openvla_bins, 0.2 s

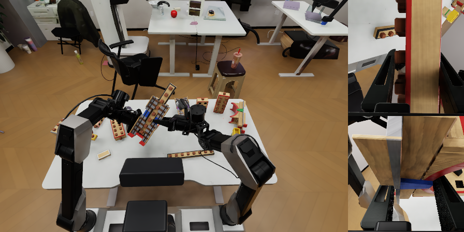R -72 16 668, -97 -17 19, 22 -20 95, 40. L -135 50 773, 74 37 56, 57 -79 -22, 43. Camera 804, 1 -63 -78

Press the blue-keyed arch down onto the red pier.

128 128 127 130 128 128 0 132 126 127 129 144 130 0
